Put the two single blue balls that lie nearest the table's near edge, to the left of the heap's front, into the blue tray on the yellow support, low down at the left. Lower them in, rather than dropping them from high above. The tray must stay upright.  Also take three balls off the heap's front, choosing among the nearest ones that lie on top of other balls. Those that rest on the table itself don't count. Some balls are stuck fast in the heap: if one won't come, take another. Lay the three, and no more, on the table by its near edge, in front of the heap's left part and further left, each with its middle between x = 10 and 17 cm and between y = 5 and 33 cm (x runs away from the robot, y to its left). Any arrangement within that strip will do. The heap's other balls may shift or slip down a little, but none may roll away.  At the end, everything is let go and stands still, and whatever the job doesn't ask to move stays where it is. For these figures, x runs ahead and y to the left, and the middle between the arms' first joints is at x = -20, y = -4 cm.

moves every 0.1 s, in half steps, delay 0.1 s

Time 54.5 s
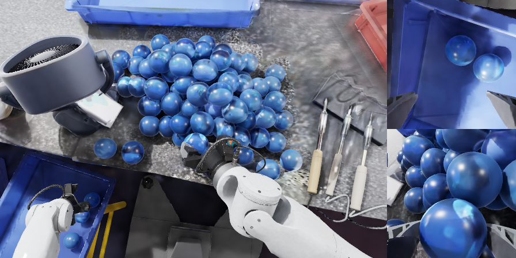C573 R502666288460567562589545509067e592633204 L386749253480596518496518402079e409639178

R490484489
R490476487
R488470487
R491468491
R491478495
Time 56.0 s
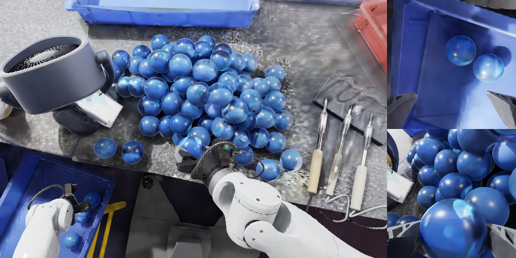C573 R498660285459567561588546509067e590633207 L386749253480596518496518402079e409639178

R421546499491480493490e466496577
R417552497492476487490e460486590
R427554498496478482490e458478593
R443552500497480478490e459472584
R464544503499484478490e467472569
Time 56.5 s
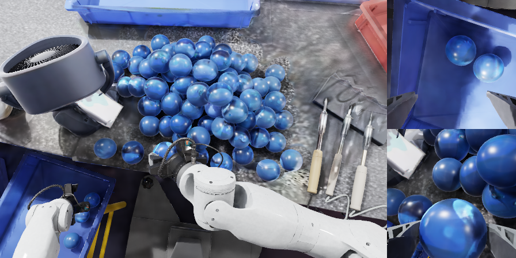C573 R479673283456575549590539521067e582631224 L386749253480596518496518402079e409639178

R483526506502490486490e480478543
R497512505501496494490e494490517
R500506502
hold
hold
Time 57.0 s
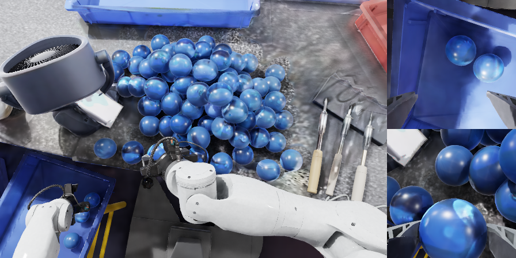C573 R476677284459579546591531527067e578628233 L386749253480596518496518402079e409639178

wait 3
R498512500
R496524501502498500490
R498528498
R499528496
R500526500
R500516500498500500514
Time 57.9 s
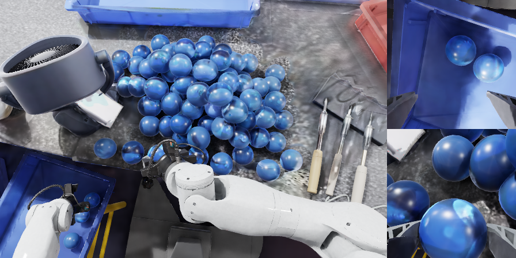C573 R475682284459578547591531528067e577629232 L386749253480596518496518402079e409639178

R500506498500500498513
R500500498500500500510
hold
hold
hold
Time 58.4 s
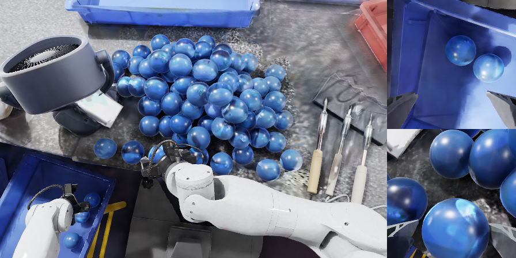C573 R475684284459579546591531528078e577629232 L386749253480596518496518402079e409639178

hold
R504490497
R506478497
R506470499
R506470499
R506470499
R508470499
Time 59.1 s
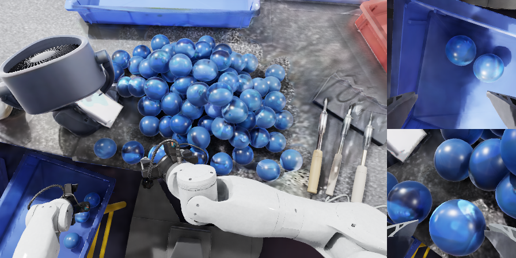C573 R476678283459579546591531528078e579628232 L386749253480596518496518402079e409639178

R508468501
R506474501
R502486502
R500496502
hold
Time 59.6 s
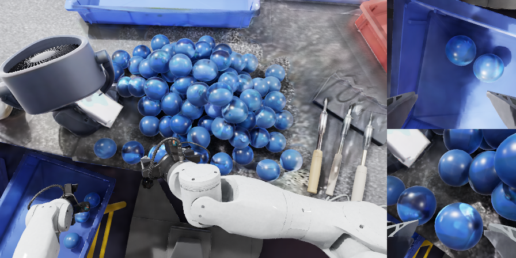C573 R477673283459579546591531528078e580625233 L386749253480596518496518402079e409639178

hold
R502480514502496502500e505488507
R501428540503486508500e519458522
R502360562506474515500e533424534
R505310566511468521500e541404535
R506308548513470518500e538408525
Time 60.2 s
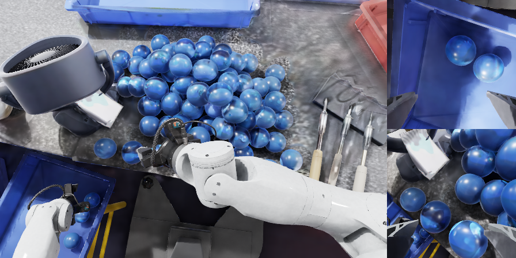C573 R476655288446575538582539542078e584617237 L386749253480596518496518402079e409639178

R507362525512482513500e524436515
R506438513507494505500e511470505
R503488504
hold
hold
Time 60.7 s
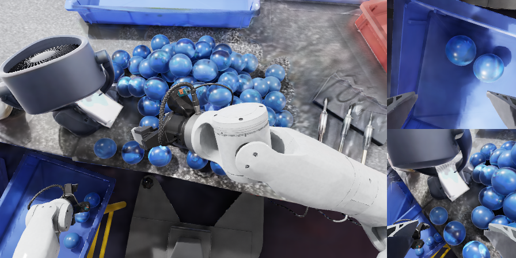C573 R477632293436568535574542553078e589605240 L386749253480596518496518402079e409639178

hold
hold
hold
hold
hold
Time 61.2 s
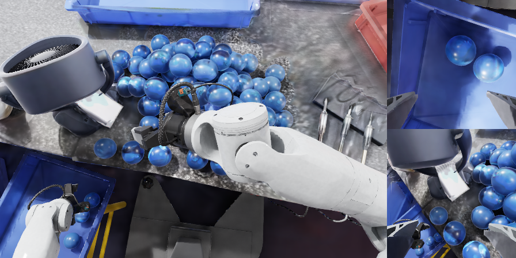C573 R477632293436568535574542553078e589605240 L386749253480596518496518402079e409639178

hold
hold
hold
hold
hold
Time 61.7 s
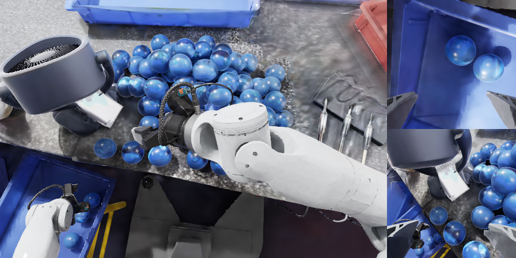C573 R477632293436568535574542553078e589605240 L386749253480596518496518402079e409639178

done
